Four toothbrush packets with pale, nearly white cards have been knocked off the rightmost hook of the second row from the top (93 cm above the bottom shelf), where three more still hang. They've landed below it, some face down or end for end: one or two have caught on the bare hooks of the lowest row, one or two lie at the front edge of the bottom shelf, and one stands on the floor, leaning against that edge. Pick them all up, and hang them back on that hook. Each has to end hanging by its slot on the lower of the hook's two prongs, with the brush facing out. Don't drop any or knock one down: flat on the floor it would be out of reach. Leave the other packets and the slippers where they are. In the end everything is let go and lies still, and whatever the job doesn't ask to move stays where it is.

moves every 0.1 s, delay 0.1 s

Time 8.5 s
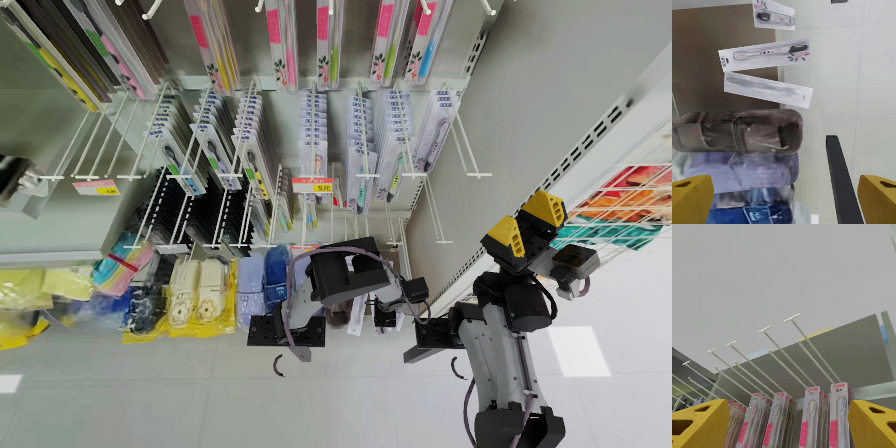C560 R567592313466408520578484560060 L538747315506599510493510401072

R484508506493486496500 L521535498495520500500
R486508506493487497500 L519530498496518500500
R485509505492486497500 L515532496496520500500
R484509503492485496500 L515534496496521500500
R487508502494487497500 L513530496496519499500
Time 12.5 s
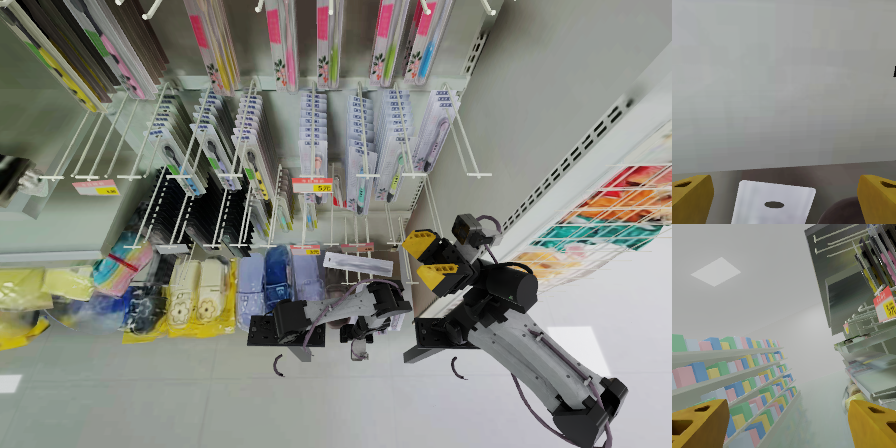C560 R531620305415448498477535591060 L518834305486598487401486498072

R500498504497501501500 L506503499498500497500
R500498505498502501500 L504502499
R500498505 L501502498
R500498504
R500499503
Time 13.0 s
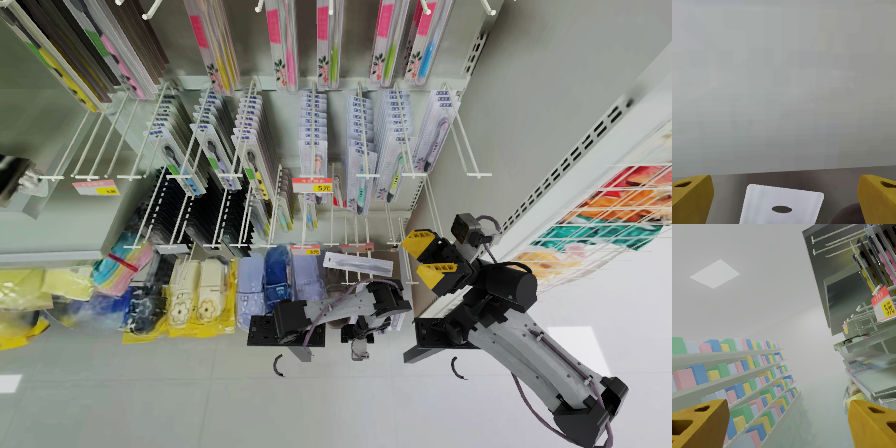C560 R531620306415447499477537590060 L519835305488598485401488499072

hold
hold
hold
hold
hold
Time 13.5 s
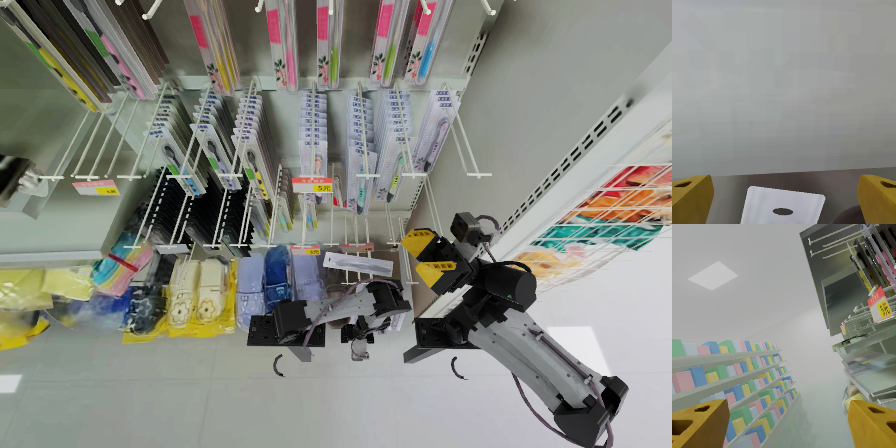C560 R531620306415447500477538590060 L519835305488598485401488499072

hold
L499503501500500500494
L499507501500500500494
L498510501
L496511501
L496510501501500501500
L496510501
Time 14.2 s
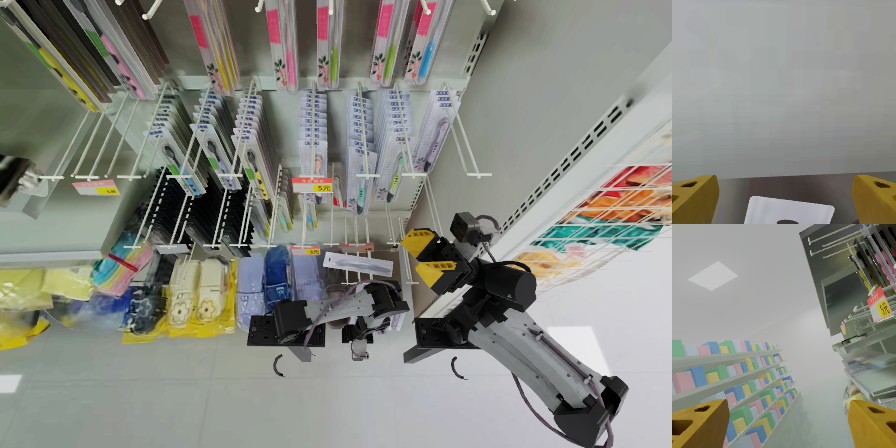C560 R531620307415447500477538590060 L519839305490598485401489498067

L497510502503501501500
L496511504504501501500
L496511507508502501500
L496511509512503501500
L497509513517505501500
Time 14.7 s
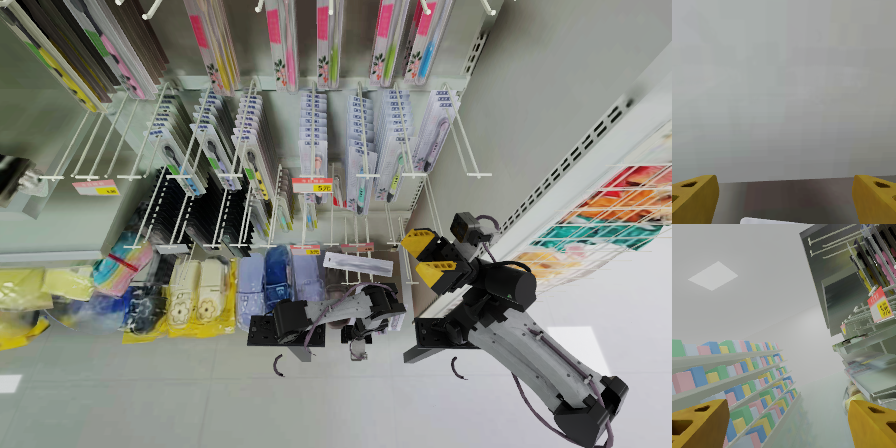C560 R531620306415447500477538590060 L518843306490599488401490499067

L498506515520505500500
L498503517521504500500
L496501518521503501500
L493500516518502503500
L492499514516502503500
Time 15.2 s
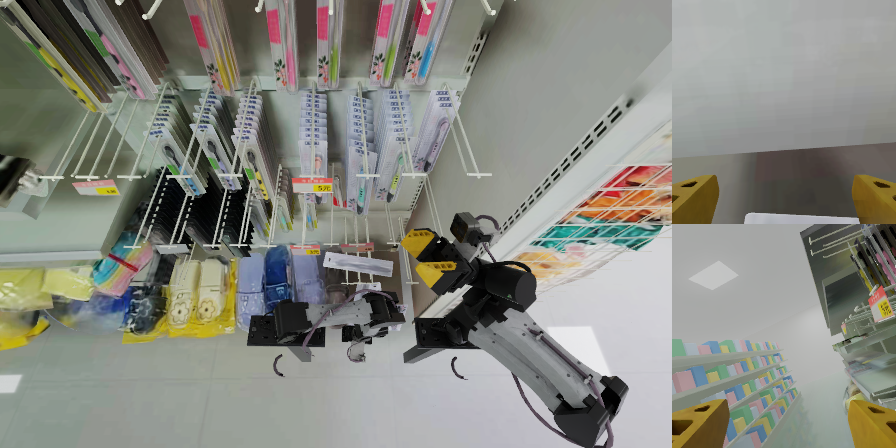C560 R531620306415447500477537590060 L519846310493599509400492504067

L498498510513501501500
L506497507510500499500
L510497504507498498500
L513497502505497497500
L514497501503497497500
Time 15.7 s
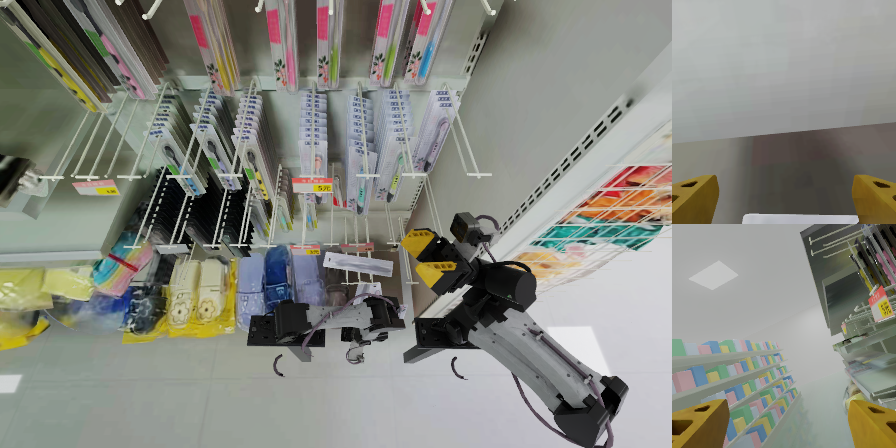C560 R531620306415447500477537590060 L519846312493598519400492505067

L515497500503497497500
L512497501503498498500
L512496500502498498500
L511496500502498498500
L513496499502498498500
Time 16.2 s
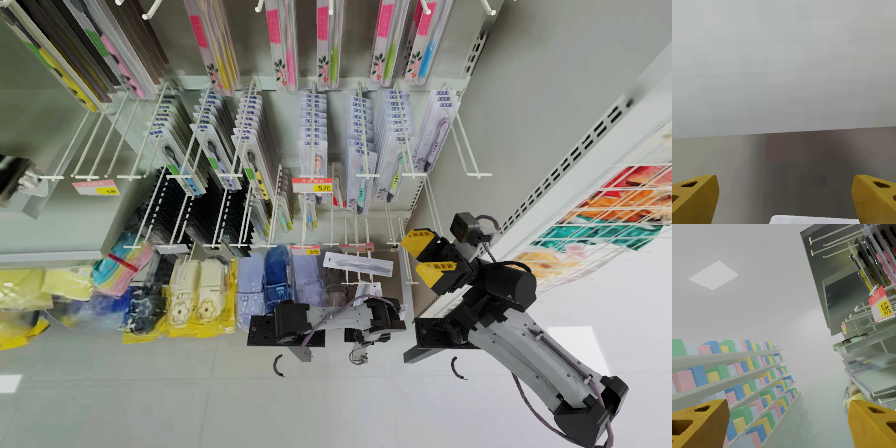C560 R531620306415447500477537590060 L522846312495598519400495503067

L515495499502498498500
L517495499502498497500
L515495500502498498500
L512495500
L511495500
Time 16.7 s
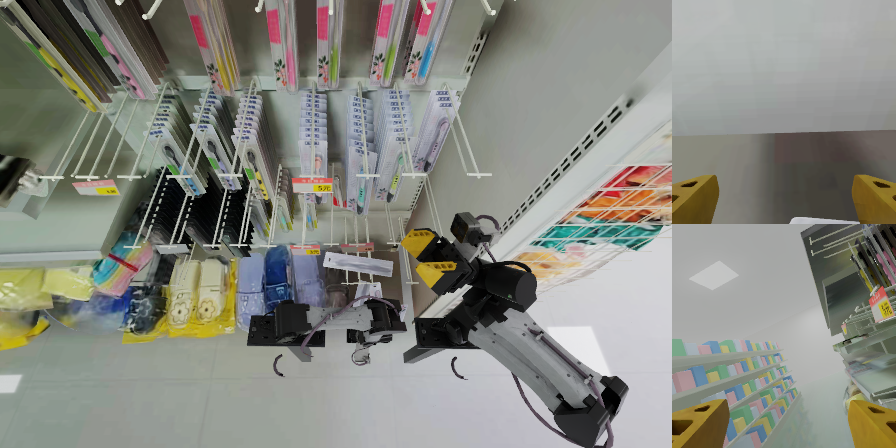C560 R531620306415447500477537590060 L525846312497598520400497501067

L509495500
L509495500
L509495501
L509495500
L510495501
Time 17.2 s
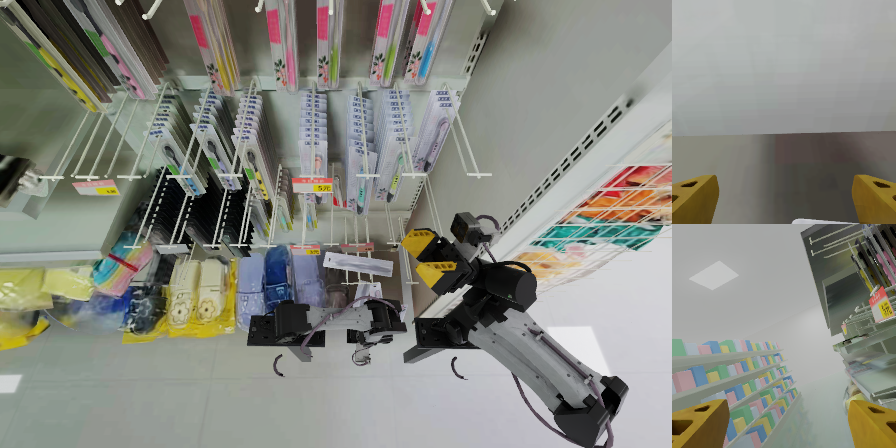C560 R531620306415447500477537590060 L525846311497598520400496501067

L510495502
L510495503
L509496503
L506497502
L502499501
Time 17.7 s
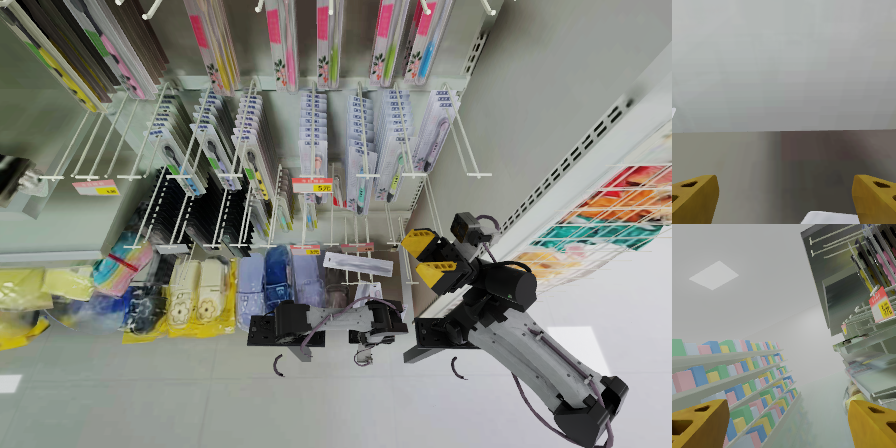C560 R531620306415447500477537590060 L527845311498598520400498500067

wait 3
L493501499500499501500
L487502498500498502500
L481503499501498503500
L475504501501498504500
L470504502501497505500
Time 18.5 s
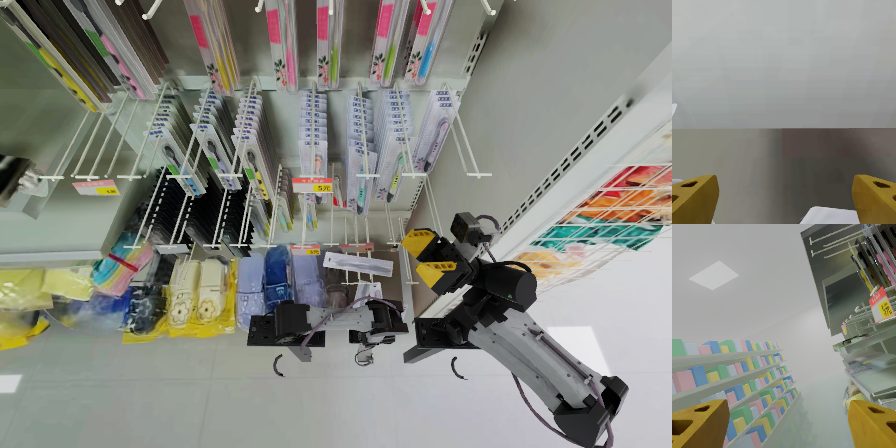C560 R531620306415447500477537590060 L527845312497598521400497499067

L468505503501497505500
L471505503500498504500
L474506504500498504507
L474506506500497504507
L476506505500498504500
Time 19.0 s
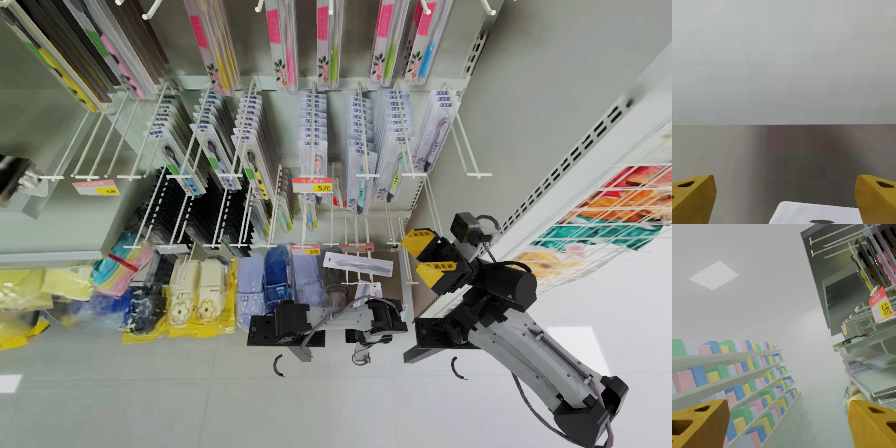C560 R531620306415447500477537590060 L524844313495597522400496497071

L478506505500499504500
L479506504500500504500
L480506505500500504500
L481506505500501504500
L483506505499501504500
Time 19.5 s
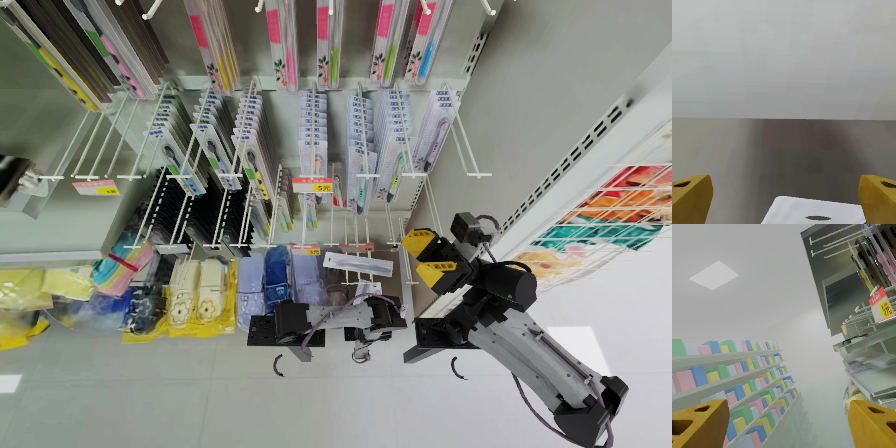C560 R531620306415447500477537590060 L523844315494597523400495495073

L484506503499501503500
L485507502499501503500
L484507500499501503500
L484506499499501503500
L482506499499501503500
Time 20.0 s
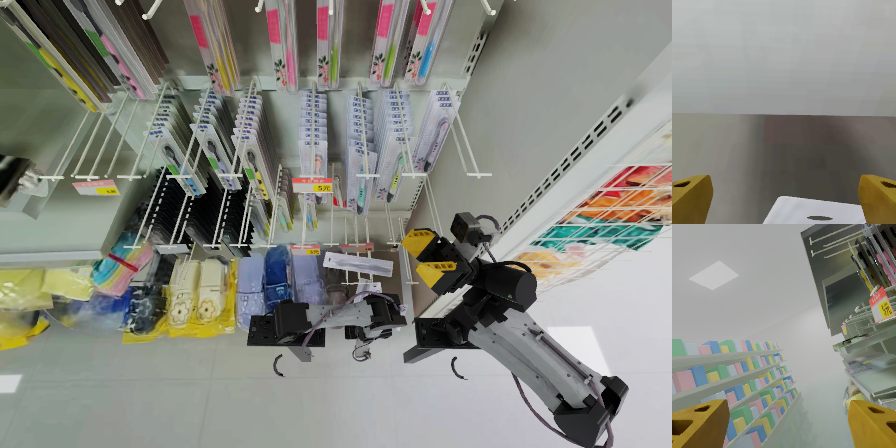C560 R531620306415447500477537590060 L524844316494597523400496495073

L482506499499501503500
L481506498499501504500
L483506497499501503500
L490503498
L496501499
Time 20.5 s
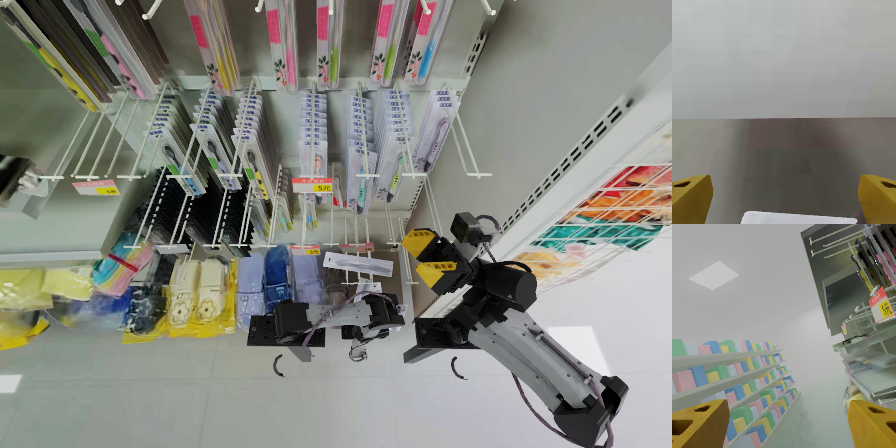C560 R531620306415447500477537590060 L519846316492597523400492496073

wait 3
L501499497
L501499494
L503499494
L503499492
L504499490
L504499491
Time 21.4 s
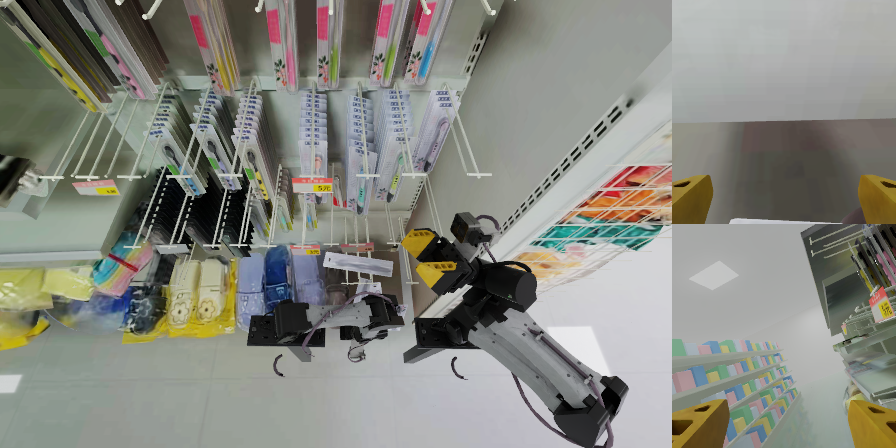C560 R531620306415447500477537590060 L518846315491597523400492496073

L504499494
L503499497
L502499497
L502499497
L502499497
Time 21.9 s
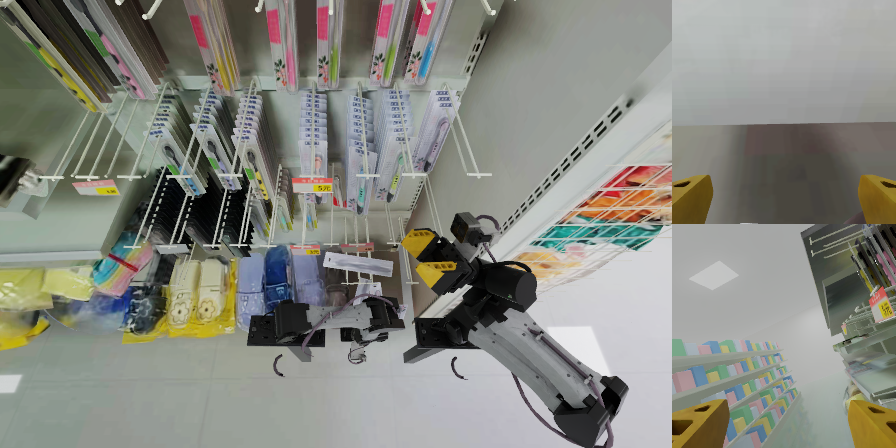C560 R531620306415447500477537590060 L519846314492597523400492496073

L502499498
L502499499
L502499500
L503499500
L503499500
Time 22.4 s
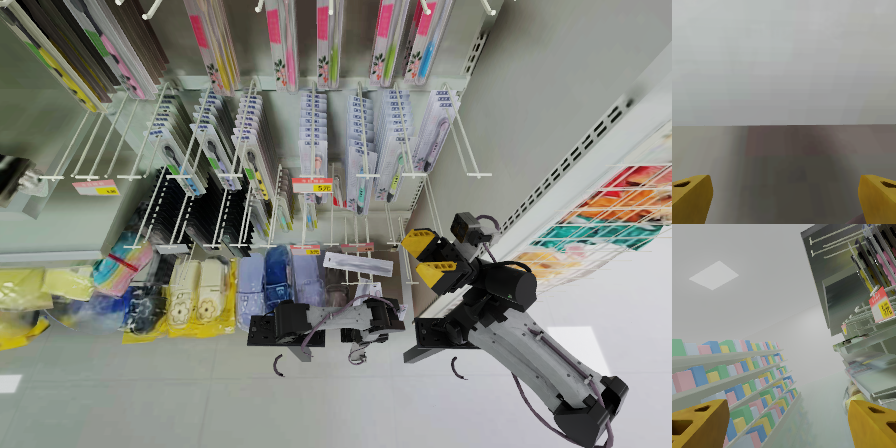C560 R531620306415447500477537590060 L519846313492597523400493495073

L503499500
L502499501
L502499501
L502499501500500500460
L502499501500500500460
L503499501500500500460
L502499501500500500474
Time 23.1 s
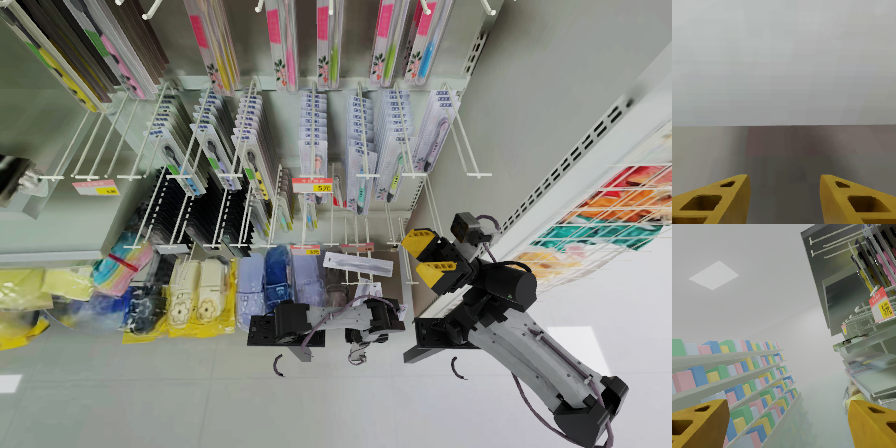C560 R531620306415447500477537590060 L519846313492597523400493495028

L502499500500500500485
L502499500
L502499500
L502499501
L502499501
L503499502
L503499504
L503499505
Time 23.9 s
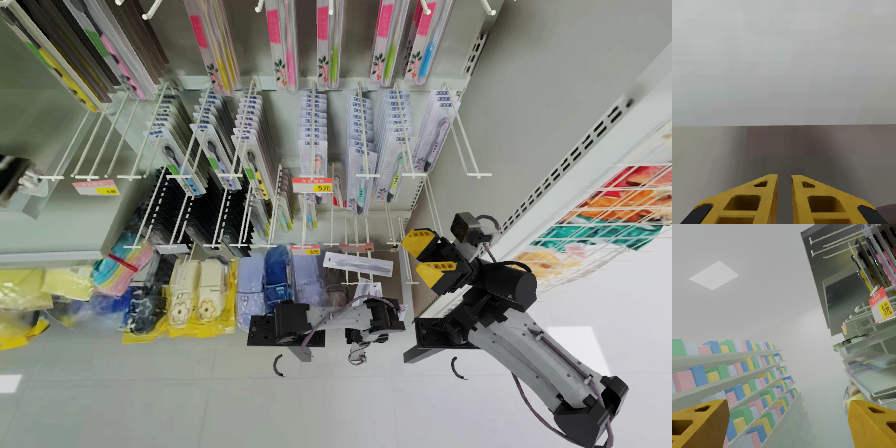C560 R531620306415447500477537590060 L519846313492597523400493495005

L503499506
L502499507
L503499507
L504499506
L504499505
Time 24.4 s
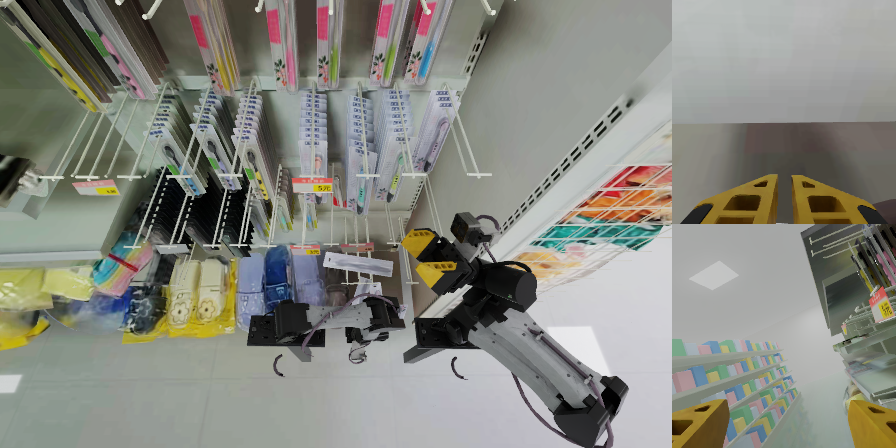C560 R531620306415447500477537590060 L519846314491597523400492495005

L503499504
L503499503
L503500503
L503500503
L502500502
